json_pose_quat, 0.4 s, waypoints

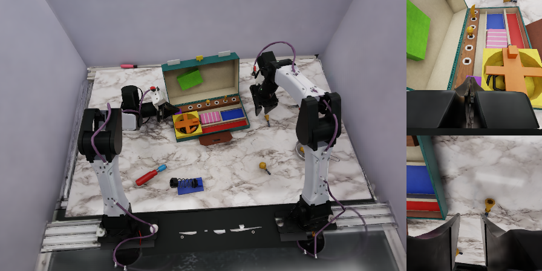R 432 -215 59, 16 10 -98, 19 -98 -6, 33. L 457 135 60, 26 -96 -15, -97 -25 -8, 0. Camera -127 40 890, 48 -1 -88, -5 -100 -2
{"right": {"position": [0.432, -0.215, 0.059], "rotation": [0.040, -0.991, -0.092, -0.084], "gripper": 0.033}, "left": {"position": [0.457, 0.135, 0.060], "rotation": [0.376, 0.582, -0.485, 0.533], "gripper": 0.000}}

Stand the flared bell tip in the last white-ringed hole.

{"right": {"position": [0.421, -0.244, 0.054], "rotation": [-0.004, -0.996, -0.079, 0.026], "gripper": 0.034}, "left": {"position": [0.452, 0.136, 0.047], "rotation": [0.387, 0.608, -0.468, 0.512]}}
